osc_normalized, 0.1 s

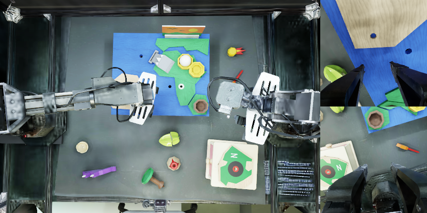R 29 -208 290, 3 20 -98, 96 -27 -2, 33. L 60 36 126, 0 -4 -100, 97 -25 1, 36. Camera 6 -14 861, 5 2 -100, 0 -100 -2

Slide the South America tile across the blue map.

[0.000, 0.000, 0.000, 0.000, 0.000, 0.000, -0.14, 0.000, 0.000, 0.000, 0.000, 0.000, 0.000, -0.22]
